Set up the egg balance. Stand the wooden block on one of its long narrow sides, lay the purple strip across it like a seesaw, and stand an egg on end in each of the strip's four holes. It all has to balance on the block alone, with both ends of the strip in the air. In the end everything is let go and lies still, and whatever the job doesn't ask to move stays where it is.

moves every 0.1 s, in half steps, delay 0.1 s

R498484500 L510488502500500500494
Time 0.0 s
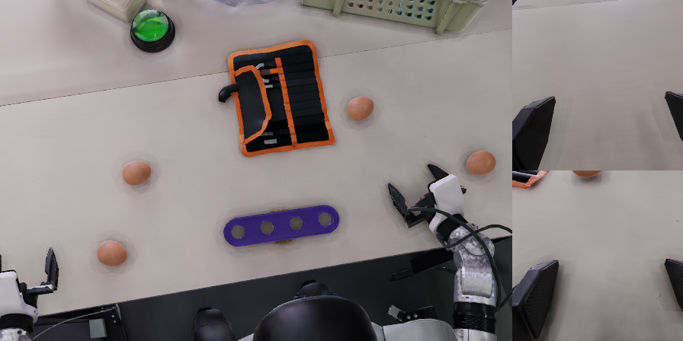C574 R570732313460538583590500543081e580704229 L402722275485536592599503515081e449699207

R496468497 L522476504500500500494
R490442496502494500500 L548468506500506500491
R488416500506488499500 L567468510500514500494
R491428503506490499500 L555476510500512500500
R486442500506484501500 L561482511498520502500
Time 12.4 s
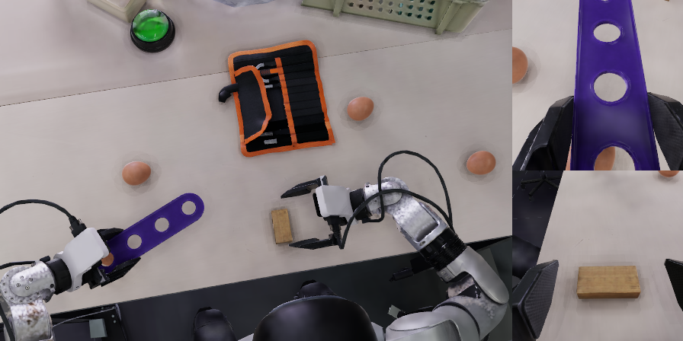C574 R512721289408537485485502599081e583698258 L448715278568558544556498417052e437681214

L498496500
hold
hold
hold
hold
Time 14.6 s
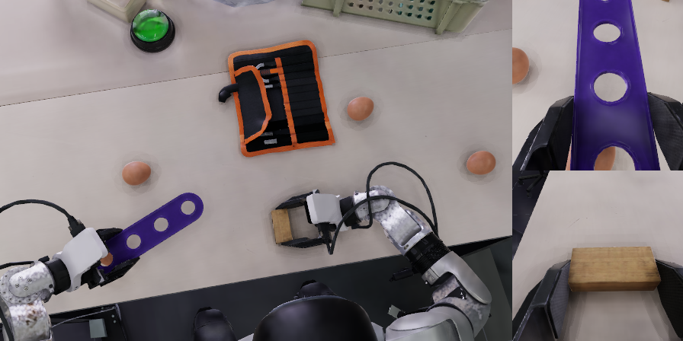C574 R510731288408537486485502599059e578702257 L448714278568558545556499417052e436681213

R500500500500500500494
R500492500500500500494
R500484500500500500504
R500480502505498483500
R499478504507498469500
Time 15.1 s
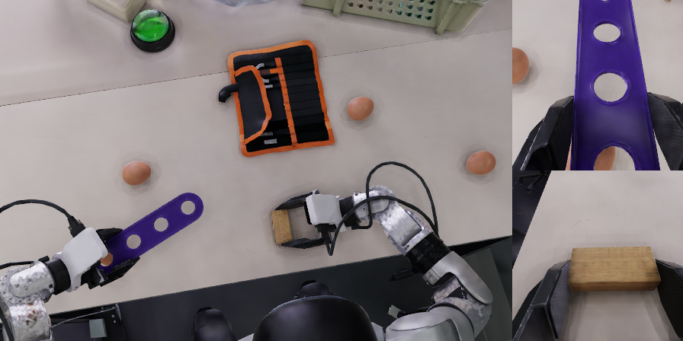C574 R510730288409539485485502599059e579701258 L448714278568558545556499417052e436681213

R497484506509498459500
R496496501508498455500
R500502502508498453500
R504506503508498453500
R505508505508500453500
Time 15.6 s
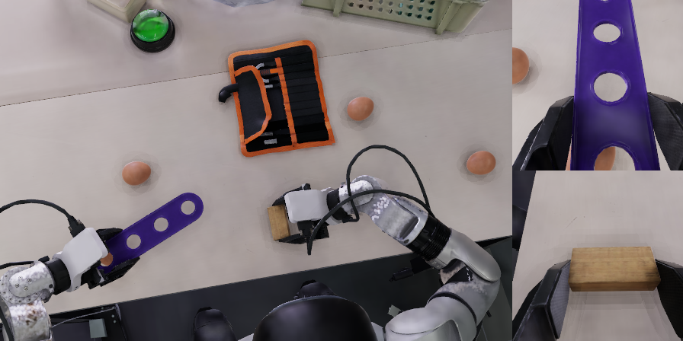C574 R509727289427567487482499598059e578694268 L448714278568558545556499417052e436681213

R507510507509500451500
R505508505509500451500
R507508505509500451500
R509508508509500451500
R508508510509502451500
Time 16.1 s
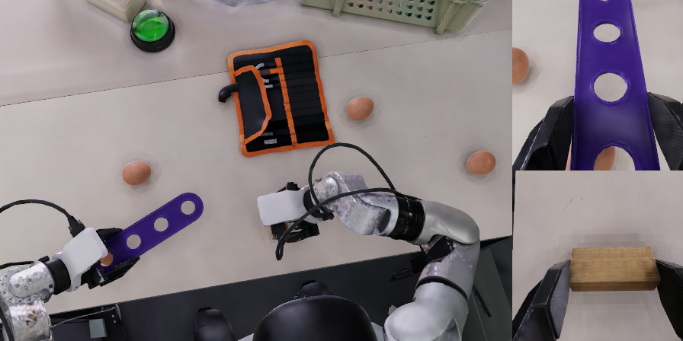C574 R508727290455589491478499598059e568687280 L448714278568558545556499417052e436681213

R510508510509502451500
R512508514511504451500
R511506516511504451500
R509504516513504451500
R509502518513504451500
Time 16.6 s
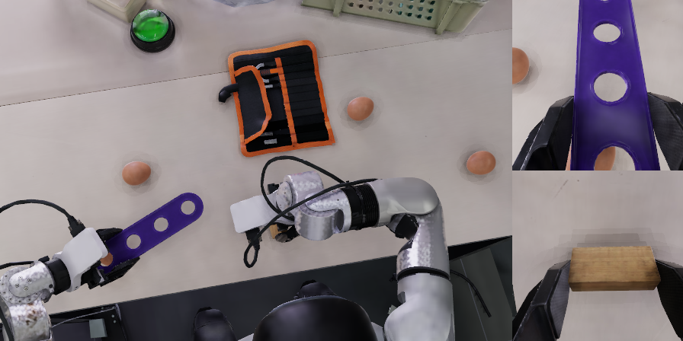C574 R508728292488599499474498597059e551678288 L448714278568558545556499417052e436681213

R512504510509504451500
R513506508507504450500
R510506510508504453500
R509506516510504453500
R509506516512504453500
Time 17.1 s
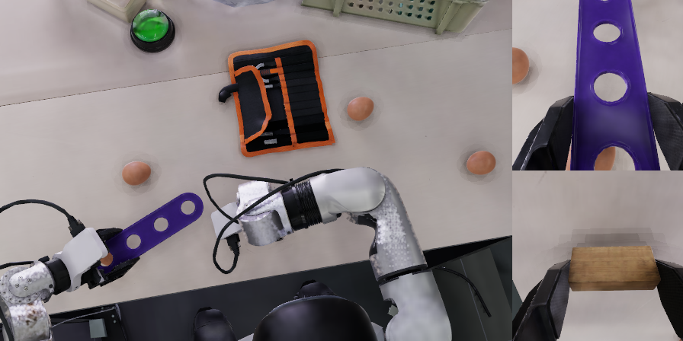C574 R508728292520598505471501596059e534668288 L448714278568558545556499417052e436681213

R509508518509506469500
R509510520508508487500
R507508519507508497500
R500504514506504501500e492492497
R500502512e494490497
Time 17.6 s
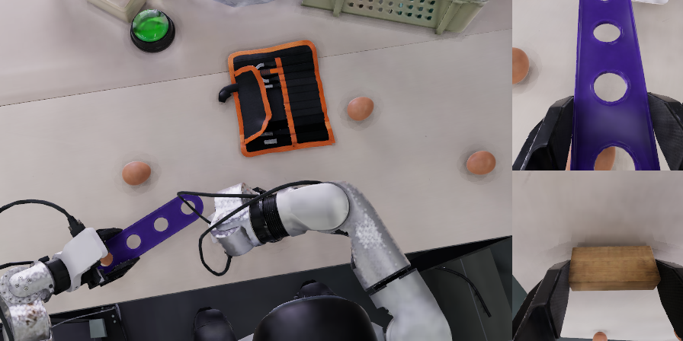C574 R509731292536593508472502596060e524666283 L448714278568558545556499417052e436681213

R501502508
R501500508
R501500508
R501500508
R501500508
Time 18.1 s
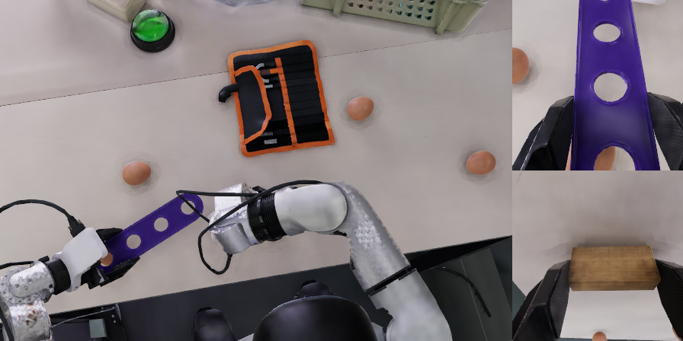C574 R509731293536593509472502596060e523665283 L448714278568558545556499417052e436681213

R501500508
R501500508502502500517
R501500508502502500517
R501498508502504498512
R500496510
R500496510
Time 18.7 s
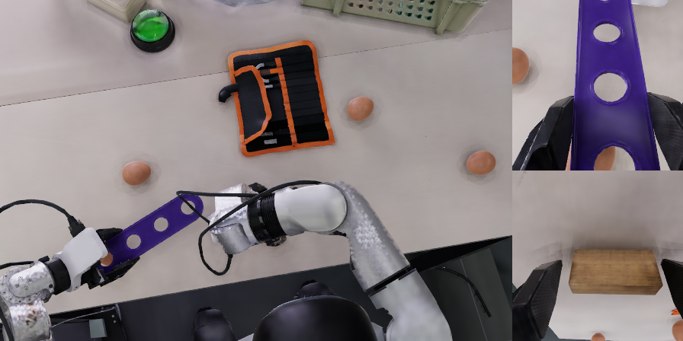C574 R509732292536593508472503596076e523665283 L448714278568558545556499417052e436681213

R500494512
R498494512
R498480512
R498466512
R505446517
R510436522
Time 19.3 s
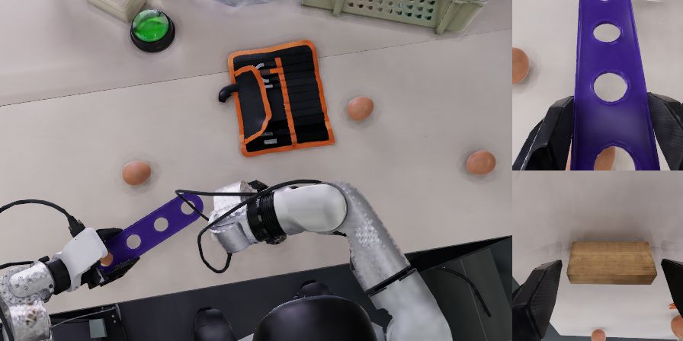C574 R510727293537593509472502596076e524662283 L448714278568558545556499417052e436681213

R522442538506498501500
R532452550506494499500
R545468565509492497494e535450508 L508502503e496486499
R546474573509490497494e535458506 L517502507e496486499
R542484564506494499492 L523502508
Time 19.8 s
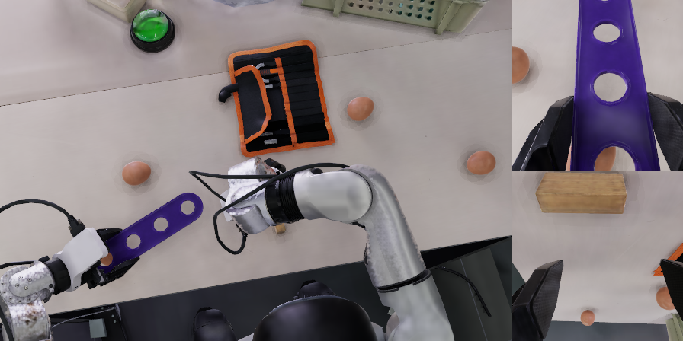C574 R517719303537592512468500595071e530653285 L449714278567559544556499417052e436680214

R543486566506494499495 L540504517503504496500
R543482577513492498500 L551508523500508498500
R542480574513492498500 L555508524500512498500
R540482574513492498500 L561512523496512497500
R541482576513494498500 L569516526496512499500
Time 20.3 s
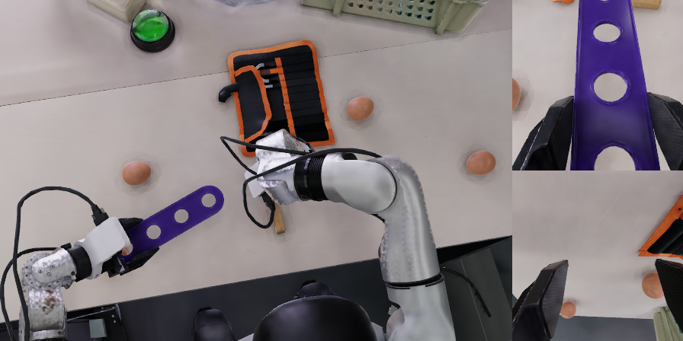C574 R526718314537591515462500593066e538650287 L458715283570558542551500414052e436681218

R543482579513494498500 L574516529496512499500
R545484577513494498500 L576520528496512499500
R549486580513494498500 L578520528496512501500
R547486579513494496500 L576520528496512501500
R545484577513494496500 L576520528496512501500
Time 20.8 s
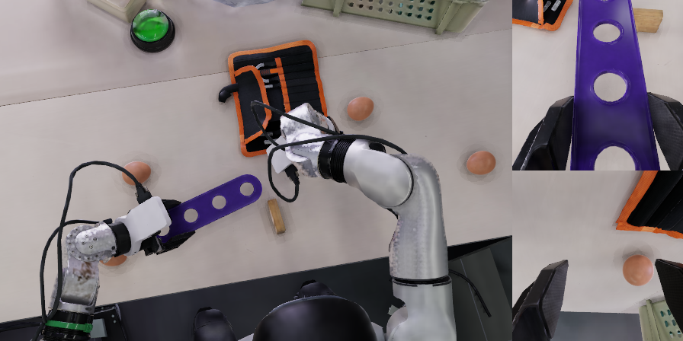C574 R535719327537591520457497590066e543651289 L474716291574557535543500410052e436685227

R541482570513494496500 L571520525496512501500
R538480561513496496500 L563518521498512502500
R528480550513498498500 L542514514498508502500
R523478543513498498500 L537510510498508502500
R522480538513498498500 L530508511500508502500
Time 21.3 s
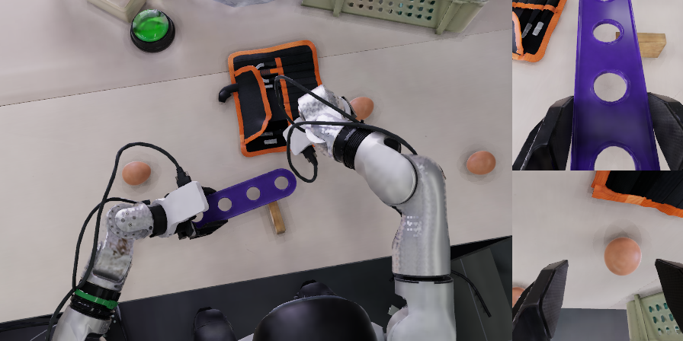C574 R541719335537590524453496588066e546654290 L486719295576558529537498407052e439689236

R520480536513498496500 L532506514500510502500
R519480532511498496500 L527506511502508502500
R517478529511498496500 L523504508502508502500
R514480527511500498500 L517502505
R516478527511500498500 L517502507502508500500
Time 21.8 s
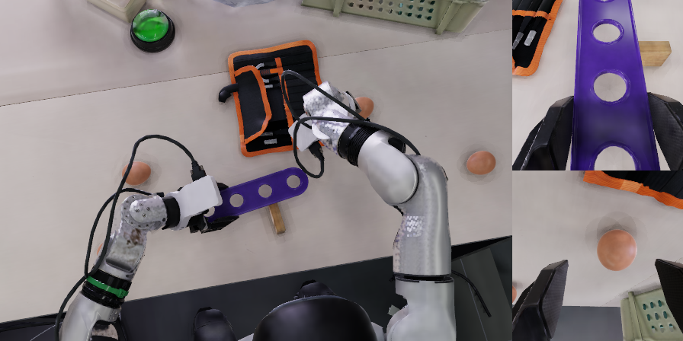C574 R542719337537589527449495586066e547655290 L490720297577558526533499405052e441691240

R516478527513498498500 L519502505500510500500
R516478527513496496500 L523502508502512500500
R514480523513498496500 L519500505502512500500
R509480520511500498500 L516498503502508500500
R509480518509502497500 L510496502
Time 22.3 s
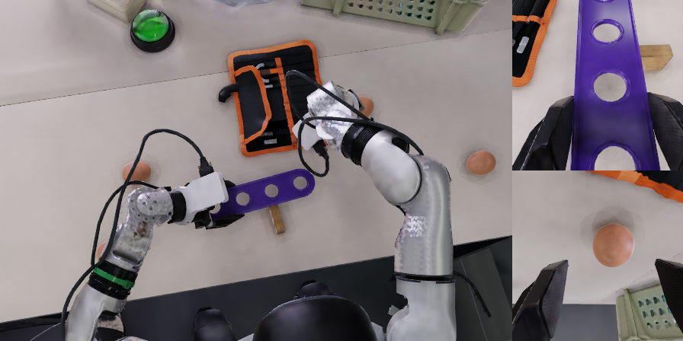C574 R544719339536588530447493584066e547655290 L492721298578558521528497404052e442692243

R509478520509502497500 L510494502
R509478520509502497500 L510494504
R509478520509502497500 L510494504
R509478520509502497500 L510494502
R507478519509502497500 L508496501
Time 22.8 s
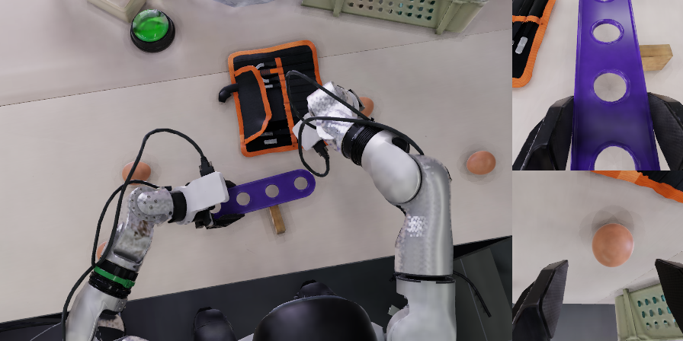C574 R544719339536588530447493584066e547655290 L493721298578558521528497404052e442692243

R507478517508502499500 L508496501
R507480517508502499500 L508496501
R509480518508502499500 L508494503
R507480517509502497500 L508496501
R507480517509502497500 L508496501
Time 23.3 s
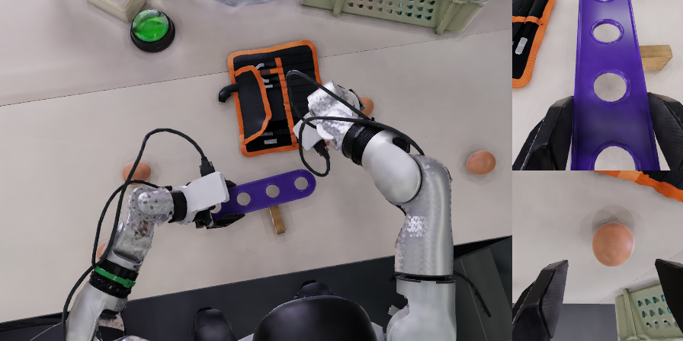C574 R544719339537588530446493584066e547655290 L493721298578558521528498404052e442692243

R507478517509504497500 L508496501
R507480517508502499500 L506496501
R507480517508502499500 L506496501
R507478517508502499500 L506496501
R507480517509502497500 L506496501
R507480517509502497500 L506496501
R507478517509502497500 L506496503
R507478517508502499500 L504496503
R507480517508502499500
R507480517508502499500
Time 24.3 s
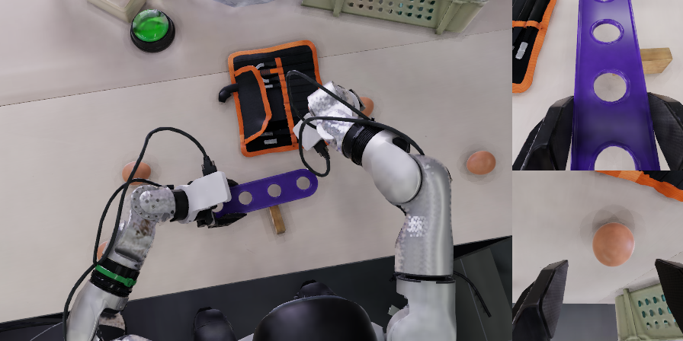C574 R544719339537588530447493584066e547655290 L494720298579558521527499404052e442692244

R505478517509502497500
R507478517509504497500
R507478517509504497500 L510504492
R505478519508502499500 L518508481
R507478519510502500500 L525512474
R507478519508502499500 L525514472
R507480517508504499500 L523514476500498500500
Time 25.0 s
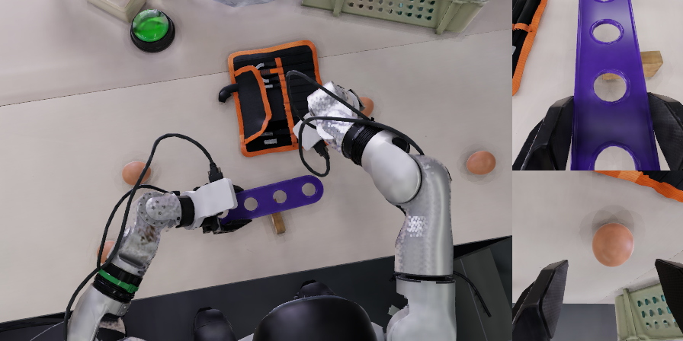C574 R544719339537588530446493584066e547655290 L497722295579558520526499403052e442693242

R507478517508502499500 L520512479
R507478517509502497500 L512508488
R507480517509502497500 L508510491
R505478517509504497500 L508514491498498502500
R505478519508504499500 L508518487
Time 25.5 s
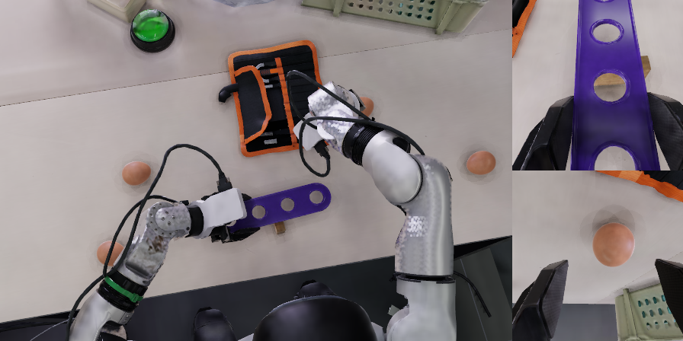C574 R544719339537588530446493584066e548655290 L500723292578558521527499404052e443694240

R507478519508502499500 L508518487
R507478519508502499500 L508518489
R507480517508502499500 L507510493
R507480517509504497500 L505506495
R507480517509504497500 L503504494
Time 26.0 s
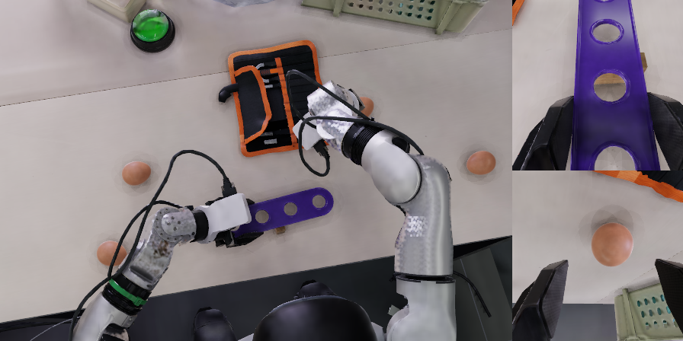C574 R544719339536588530446493584066e547655290 L501725291578559521527499404052e443695239

R507480517508504499500 L501504494
R509480518508502499500 L501504496
R509480518508502499500 L501504496
R507480516508502499500 L501504496
R507480516508502499500 L501504496
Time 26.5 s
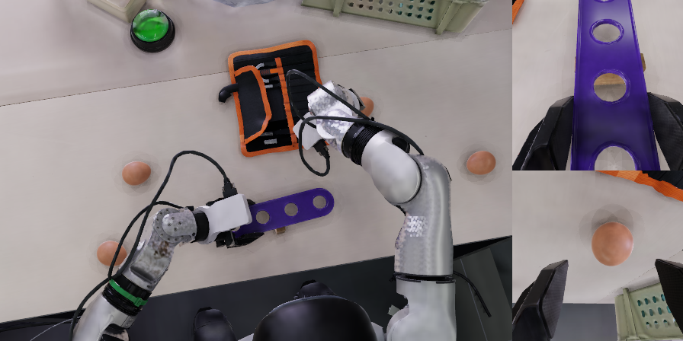C574 R544719339537588530446493584066e547655290 L501725291578559521527499404052e443695239

R507480517509504497500 L501504496
R507478519511504498500 L501504496
R507478519510504500500 L500504498
R509478518508502499500
R507478516508502499500
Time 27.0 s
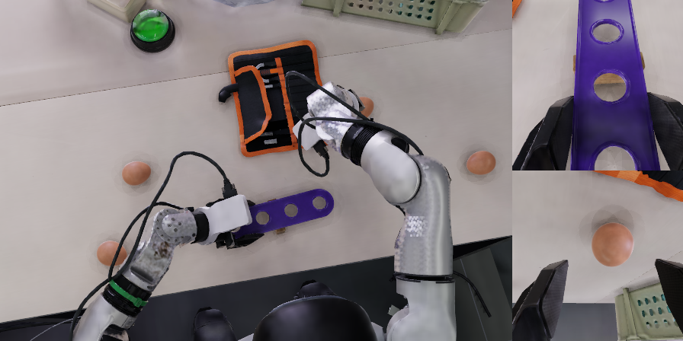C574 R544719339537588531447493584066e547655290 L501726291578559521527499404052e443695239

R505478517508502499500
R507478517508502499500
R507476519508502499500
R507476519508502499500
R507476519511504498500
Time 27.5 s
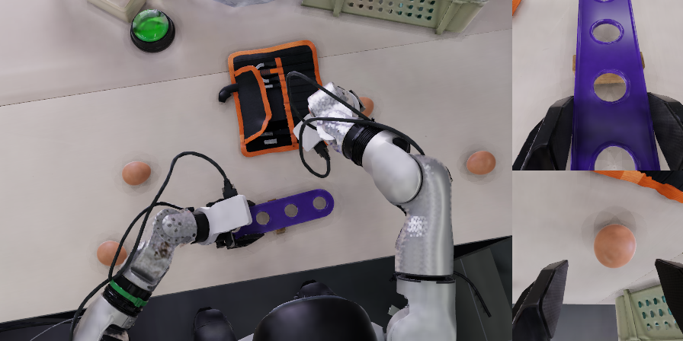C574 R544720339536588530446494584066e548655290 L501726290578559521527499404052e443695239

R506476521511504498500
R507476519511504498500
R505478519508502499500
R507478519508502499500
R507478519508502499500
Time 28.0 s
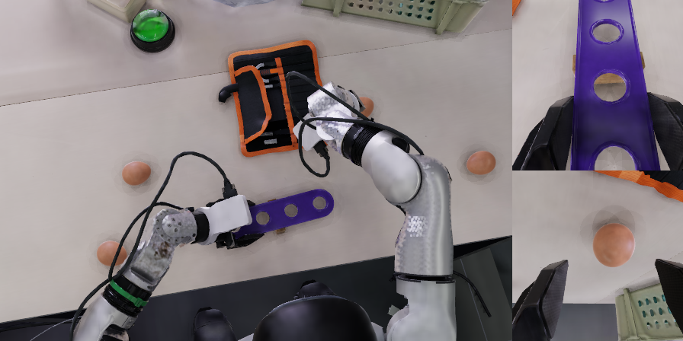C574 R544720339537588530446493584066e547655290 L501726291578559521527499404052e443695239

R507476519508504499500
R507476519508504499500
R507478517508504499500
R505480517508502499500
R505480517508502499500
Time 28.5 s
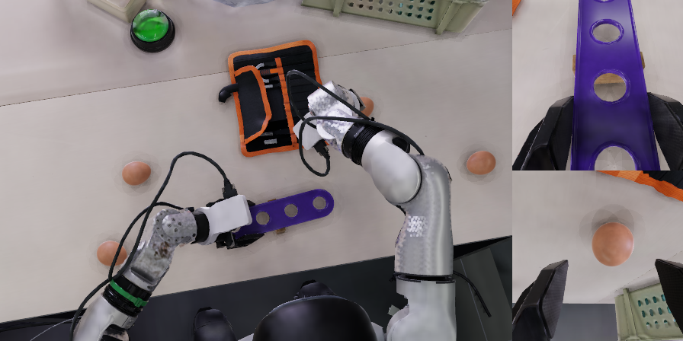C574 R544719339537588530447493584066e547655290 L501726290578559521527499404052e443695239

R505478517508502499500 L500500500500498500517
R505480517508502499500 L500500500500498500517
R507480517508502499500 L500498500500498500512
R507478517509502497500
R507478517509502497500
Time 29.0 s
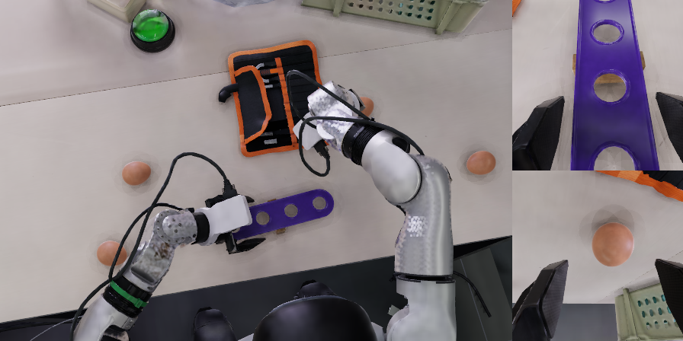C574 R544719339537588530447493584066e547655290 L501726290578559522528499404068e443695239

R507478517508502499500
R505480517508502499500
R505478517508502499500 L494486499
R505478517509502497500 L489474496
R505478517509502497500 L473460491501504508500
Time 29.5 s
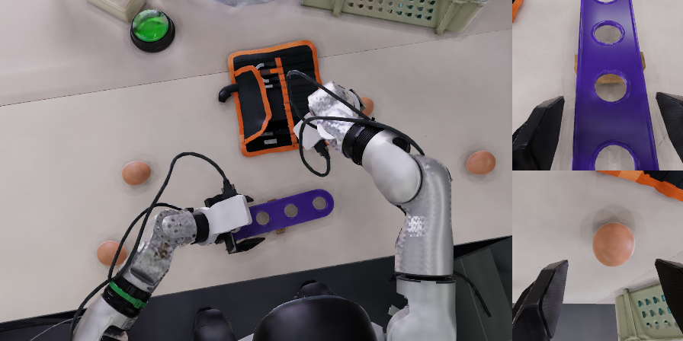C574 R544719339537588530447493584066e548655290 L501725291577559523528499404068e443694239

R505478517508502499500 L460452487500506514500
R505478517508502499500 L444458484499510528500
R505478517508502499500 L436466483500512536500
R507478517508502499500 L427478479499514542500
R507478517508502499500 L421486478499514542500
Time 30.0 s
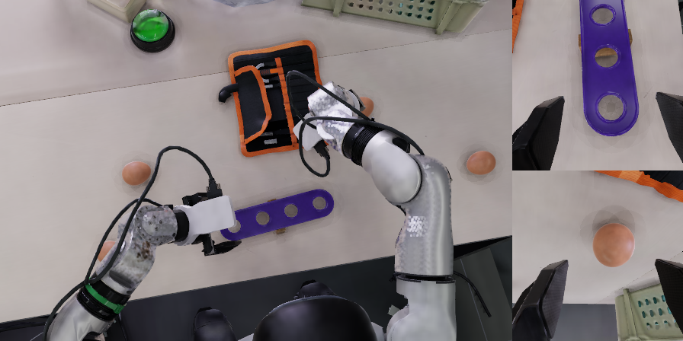C574 R544719339537588530446493584066e548655290 L490717287567572518522504403068e437684238

R507478517509502497500 L443492488499508528500
R505478519511502498500 L443492490501510529500
R505478519511504498500 L433490486502512535500
R505478519508502499500 L441492492503508531500
R505478519508502499500 L443494490501510531500
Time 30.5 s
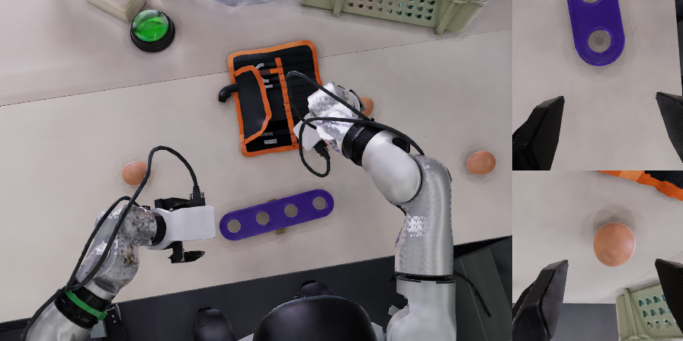C574 R544719339537588531447493584066e548655290 L474715283546588512512507401068e434673235

R507478517508502499500 L433496486500512535500
R509476520510504500500 L441496490501508529500
R507478517508504499500 L439500491501508531500
R507478517508502499500 L429502488500510535500
R507478517508502499500 L437502489501506531500
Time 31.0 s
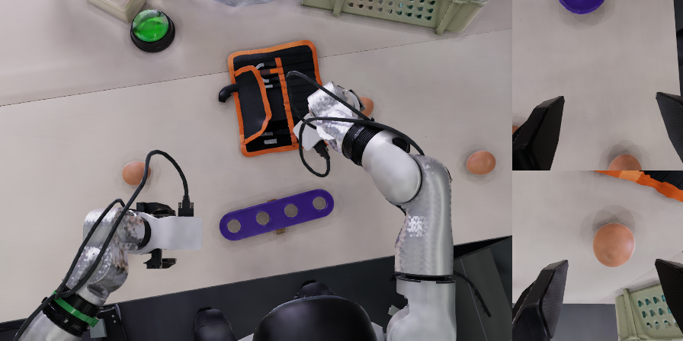C574 R544719339537588530447493584066e548655290 L463714280526596509501509400068e433667232

R505478517508502499500 L435502489499508530500
R505478519508502499500 L435502489499508530500
R505478519508502499500 L435502489499506530500
R505478519509502497500 L443504490501506529500
R505478519511504498500 L451502491501506529500
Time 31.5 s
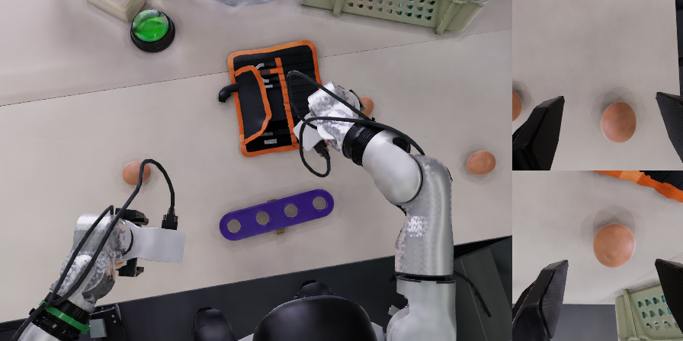C574 R544720339536588530446493584066e548655290 L452715277509599507493507400068e433662229

R507478519510504500500 L453500492501506529500
R509478518508504499500 L460500495500506522500
R507478517508502499500 L464500496500504524500
R505478517508502499500 L468500496500504524500
R507478517508502499500 L470500495499504526500
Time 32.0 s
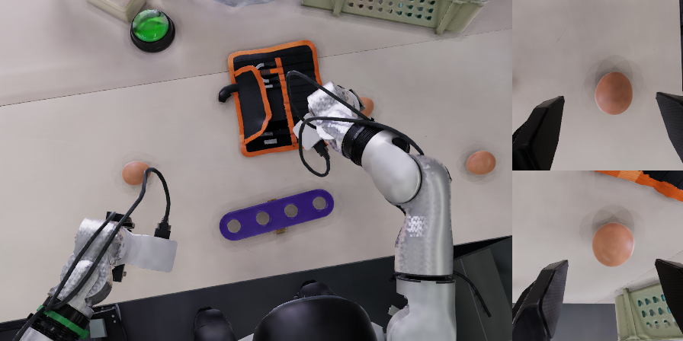C574 R544719339537588531447493584066e547655290 L445716275491599507486506401068e434660228

R507478517508502499500 L470500497499504526500
R507478517508502499500 L472498499500508535500
R505478517508502499500 L472498499501510543500
R505478517508502499500 L478496500501506531500
R505478519508502499500 L482496499501500518500e501498506
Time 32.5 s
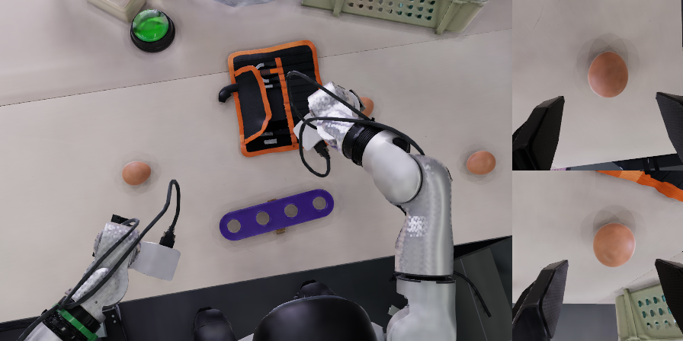C574 R544720339537588530447493584066e548655290 L442716275470595509477502403068e433662229

R505478519508502499500 L486496500501498508500
R507476519508504499500 L488498498
R507478517509504497500 L489502496
R505478519511504498500 L490498500
R505478517508502499500 L490498500
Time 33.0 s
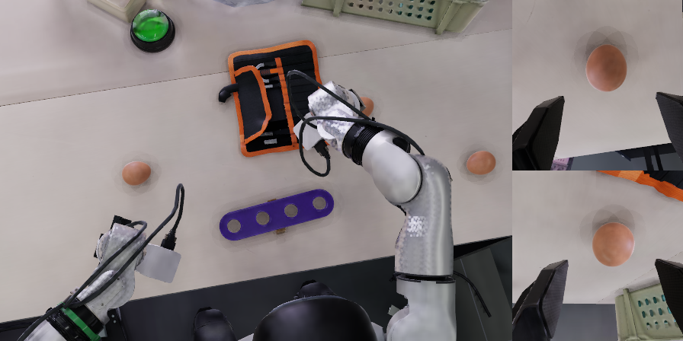C574 R544719339537588531447493584066e548655290 L441716274468594509477501403068e433662230

R505478517508502499500 L490498500
R505480517508502499500 L490498500
R505478517508502499500 L490498500
R505478517508502499500 L490498500
R505478517508502499500 L490498500
R505478517508502499500 L490498500
R507478517508502499500 L492498501
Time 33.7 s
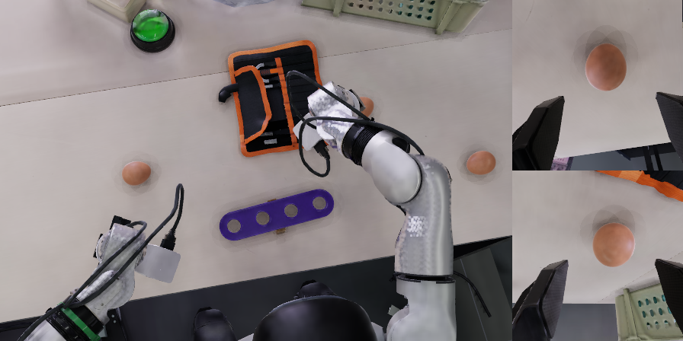C574 R544719339537588531447493584066e548655290 L441716274468594508477501403068e433662230

R505482515508502499500 L494500501
R505482515508502499500
R505482515506502499500
R504482513506502499500
R504482513506502499500
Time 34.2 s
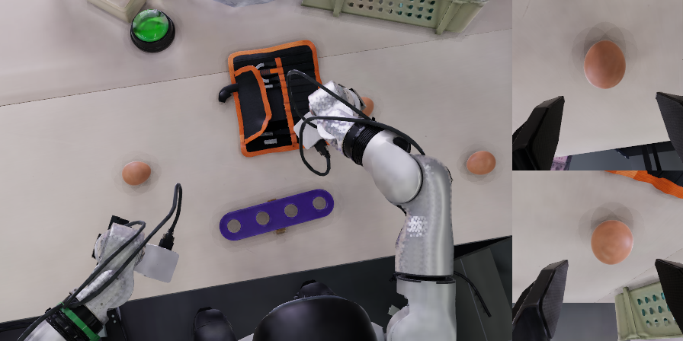C574 R544719340536588531447492584066e548655290 L440716274467594508477501403068e433662230

R504484513507502497500
R504484513506502499500
R504484513506502499500
R506484513506502499500
R506484513506502499500
R509490518506504499500 L500510502502500502500
R512496522505504497500 L498522502501500504500
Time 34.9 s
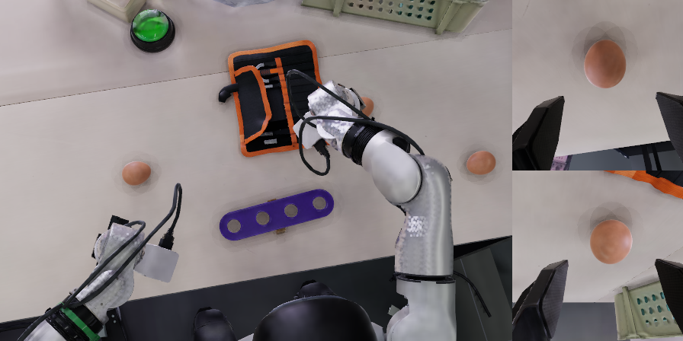C574 R544719340537588531447492584066e547657290 L440716274466594509477501403068e433663230

R519512528505506497500 L491542503503500509500
R523522530503506496500 L485556503502500513500
R527526533505508497500 L483558505504500513500
R524524535507506497500 L481552507502500511500
R521518532506504499500 L481542505501500506500
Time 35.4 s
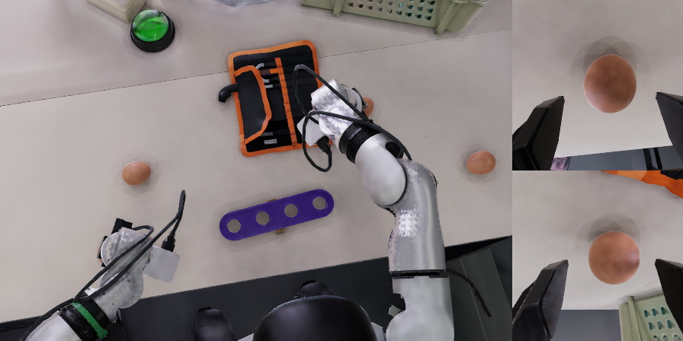C574 R547727343539588528450494586066e545664290 L438725275461591510477501403068e433669232

R519510530508502499500 L483538503
R514496525508502499494 L492524501500502502494e501500506
R511486518509502497494 L500512500500502500494e501496506
R507482516507502497488 L503504496498500500488
R508484512505502497488 L503506492498500498488
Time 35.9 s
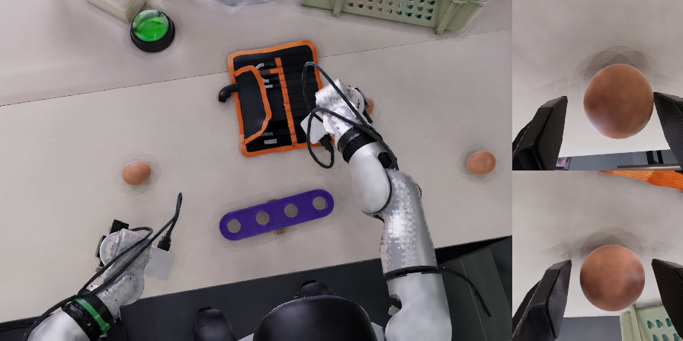C574 R549731345538588528450494587057e543672289 L434731277458590512476501403059e433671233

R508482514507502497488 L505504495498500498488
R506484511506502499488 L505502497498500498488
R506484509504502499488 L505502497498500498488
R506482513507502497488 L507502497498500498488
R506480513507500497488 L507502497498500498488
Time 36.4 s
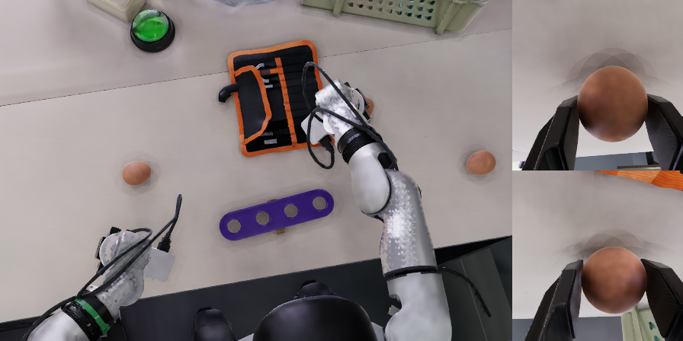C574 R549731345539588528451494587043e543672289 L434731276458590512476501403043e433671233

R508480514507502497494 L505502497498500498494
R508484512505502497494 L506502499498500498494
R506468513507502497494 L506488499498500498494
R506454513507500497504 L505474497498500498504
R500446500498502512500 L516460501499498482500
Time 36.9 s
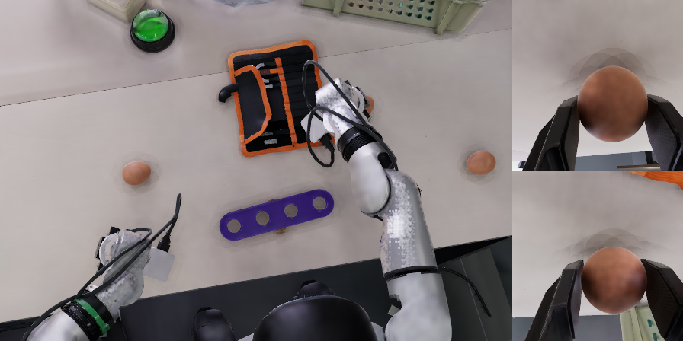C574 R549728345539588528451494587043e545670290 L434729276457590511477501403042e433670233

R492448488491504527500 L529452507500494465500
R481460472485504538500 L548460515500494453500
R464472461483502542500 L561470521499494449500
R457480456483502542500 L569480524499492449500
R453480453484502544500 L572484527499492449500
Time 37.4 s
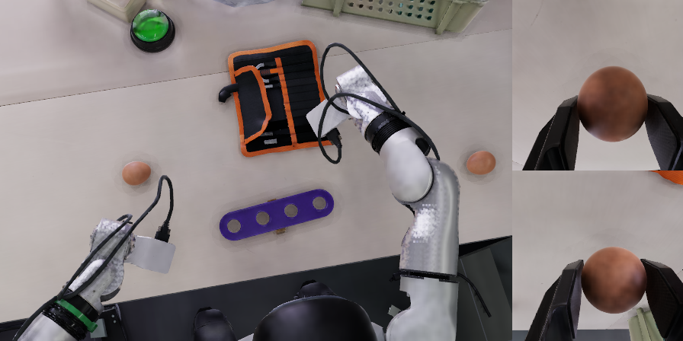C574 R547722339518597518455492589043e554659290 L442722279483598508483506402042e433664232

R453480453484504544500 L575488525499492449500
R451480453484504544500 L575486525498492451500
R451478455484502544500 L573484525500492451500
R451476457484502546500e545498486 L574482527500492451500
R449476456484502546500e546504484 L572480527500492451500
